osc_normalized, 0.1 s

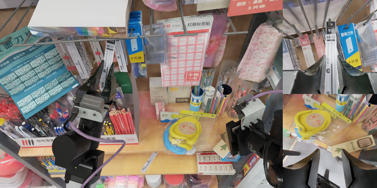R 192 -164 465, 76 43 -48, 50 -87 1, 42. L 245 165 691, 68 -25 68, -11 -96 -25, 21. Camera -128 10 1065, 61 13 -78, 8 -99 -10

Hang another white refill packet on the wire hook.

[-0.002, 0.000, 0.000, 0.000, 0.000, 0.000, 0.04, 0.061, 0.010, -0.033, 0.004, 0.011, 0.022, 0.79]
